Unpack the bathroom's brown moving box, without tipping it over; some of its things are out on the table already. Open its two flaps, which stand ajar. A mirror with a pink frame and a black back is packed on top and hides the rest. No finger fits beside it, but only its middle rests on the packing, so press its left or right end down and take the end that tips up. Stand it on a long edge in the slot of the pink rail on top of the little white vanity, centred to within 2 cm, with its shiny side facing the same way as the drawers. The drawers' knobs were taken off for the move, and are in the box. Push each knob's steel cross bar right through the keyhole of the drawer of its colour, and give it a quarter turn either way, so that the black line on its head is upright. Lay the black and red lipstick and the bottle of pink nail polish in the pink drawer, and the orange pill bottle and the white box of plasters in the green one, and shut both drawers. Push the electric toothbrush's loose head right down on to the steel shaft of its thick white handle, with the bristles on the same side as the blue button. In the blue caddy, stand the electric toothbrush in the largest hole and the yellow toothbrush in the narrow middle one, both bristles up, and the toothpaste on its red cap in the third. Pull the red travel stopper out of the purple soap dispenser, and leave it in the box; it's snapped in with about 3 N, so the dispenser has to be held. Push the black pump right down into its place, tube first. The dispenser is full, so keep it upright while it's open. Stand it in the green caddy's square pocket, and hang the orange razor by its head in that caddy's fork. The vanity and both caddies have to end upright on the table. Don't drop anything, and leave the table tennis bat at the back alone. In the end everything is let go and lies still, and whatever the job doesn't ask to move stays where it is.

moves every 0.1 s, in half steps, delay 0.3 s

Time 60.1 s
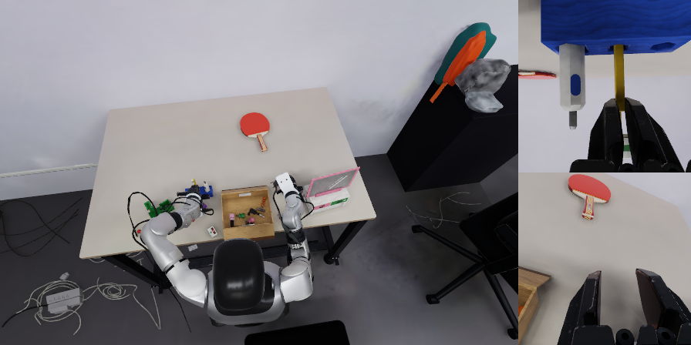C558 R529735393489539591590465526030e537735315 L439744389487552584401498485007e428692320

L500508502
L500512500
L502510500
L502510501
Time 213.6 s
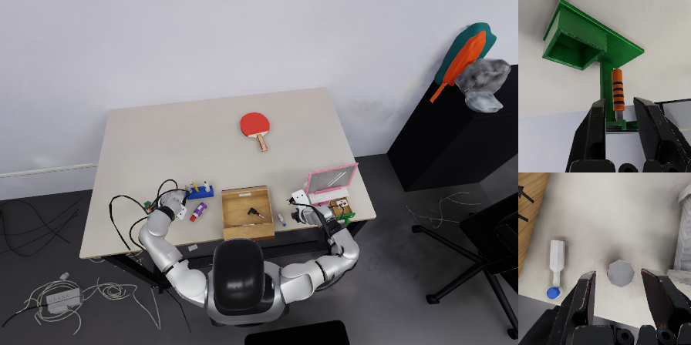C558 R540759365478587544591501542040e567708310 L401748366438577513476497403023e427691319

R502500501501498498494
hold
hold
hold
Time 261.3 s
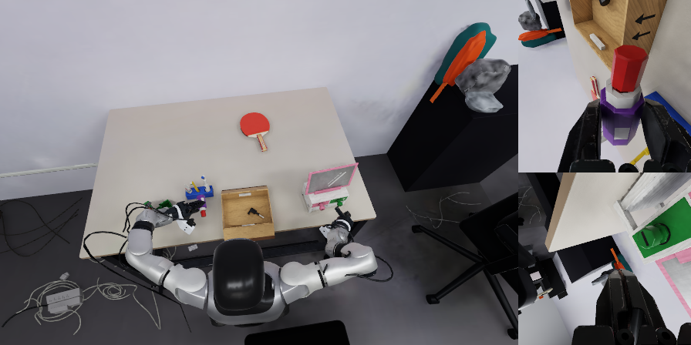C558 R587744361546550574439457567000e572690300 L450739367574545551456589486030e417699308

L510482522470478464490
L507482521470478464490
L509484520470480464490
L509484518470480464490
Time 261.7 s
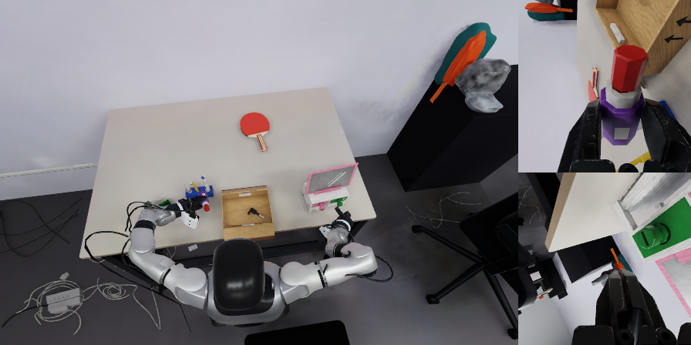C558 R587744361546550574439457567000e572690300 L452736371575539554476591468030e419700310

L509482518468480465490
L508484514469480467490
L511486512468482465490
L512484507468482465490
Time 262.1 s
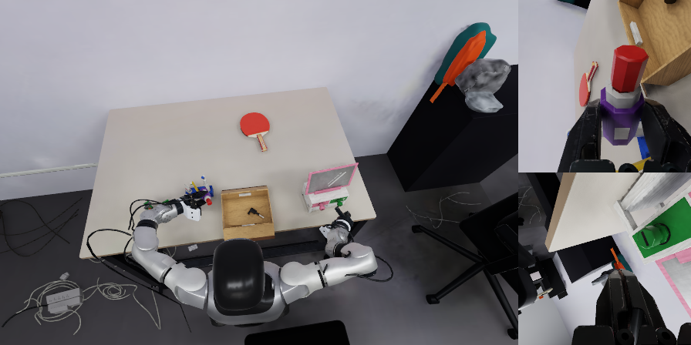C558 R587744361546550574439457567000e572690300 L453734374575535556497586450030e419701311

L510482506468482465490
L510486499467482467490
L510484499469482467490
L511486493469484467490e489498480
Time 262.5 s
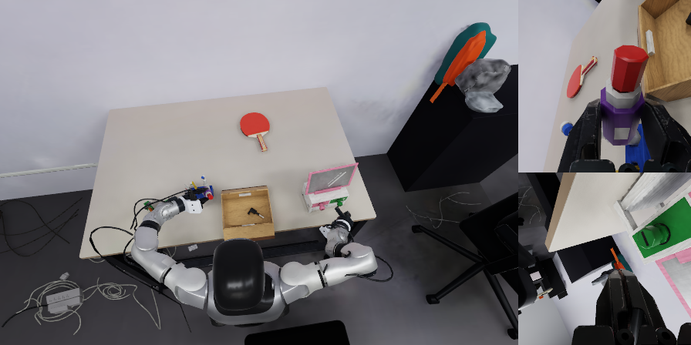C558 R587744361546550574439457567000e572690300 L455732376575533558518573434030e419701310

L512486491469486467490e489500480
L513482486469486467490
L514484482469486467490
L515488478466486465490
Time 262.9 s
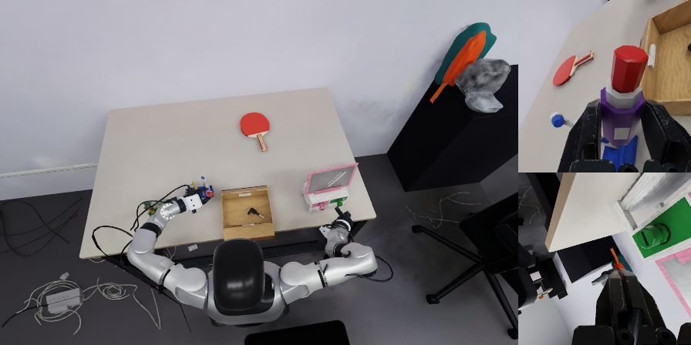C558 R587744361546550574439457567000e572690300 L455731375574532560537555425030e417699307

L517486477468488465490
L512488484479492476490
L511488487482494480490
L511486487482494480490
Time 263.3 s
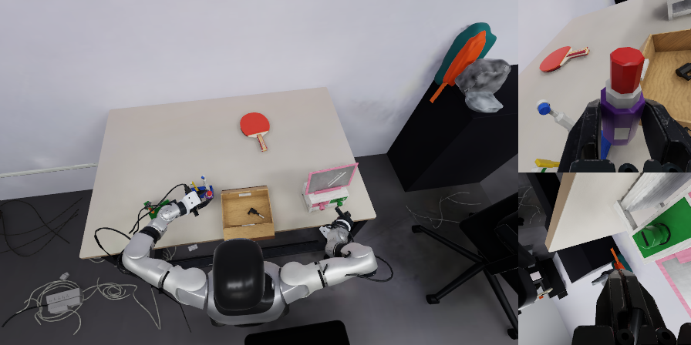C558 R587744361546550574439457567000e572690300 L456731372573531560551534421030e415698304

L511486485482492478490
L512488482482492478490
L512490484479492476490
L511492485482492478490
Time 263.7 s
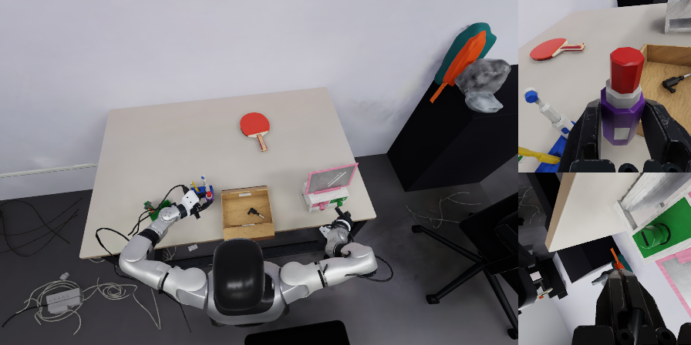C558 R587744361546550574439457567000e572690300 L457730369573531561558518421030e415697302

L508492492490496484490
L505492497496498491490
L504494499
L506494499
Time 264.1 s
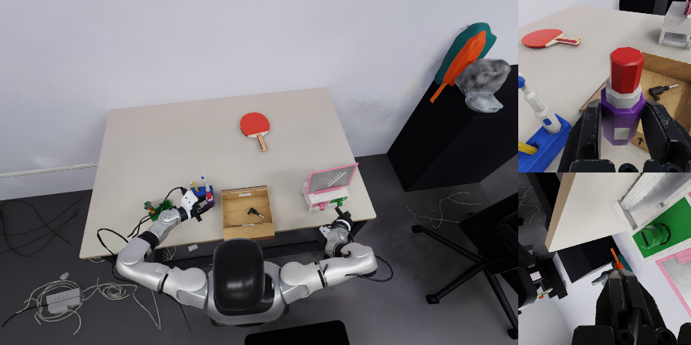C558 R587744361546550574439457567000e572690300 L458730367574530561563502423030e414696300

L506492499
L506492499
L504494499
hold
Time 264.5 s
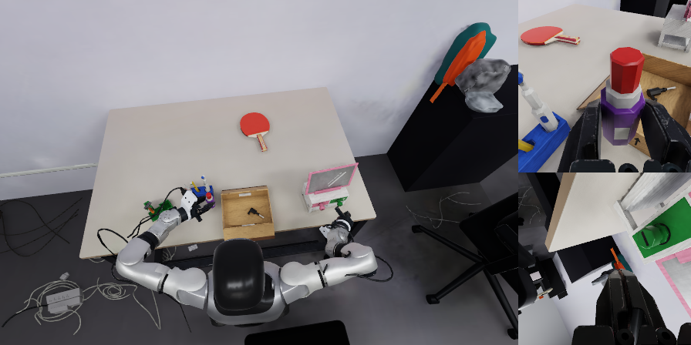C558 R587744361546550574439457567000e572690300 L458730366574529561564499423030e414696300

hold
hold
hold
R469494500495500512531
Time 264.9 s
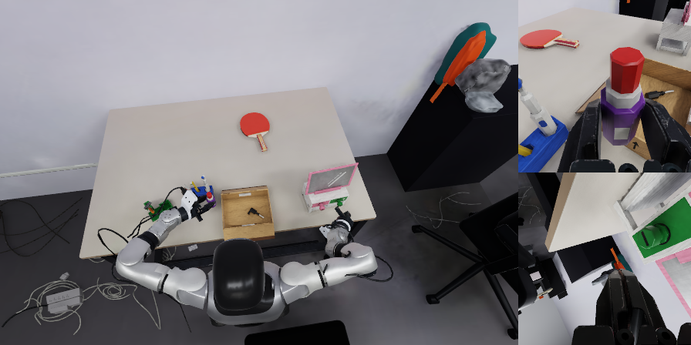C558 R587744361546550574439457567000e572690299 L459729366574528561564499423030e414696300

R440488499489502521531
R430488501489502523521
R424488503488500526500
R422484502487502528500
R428486500488502526500
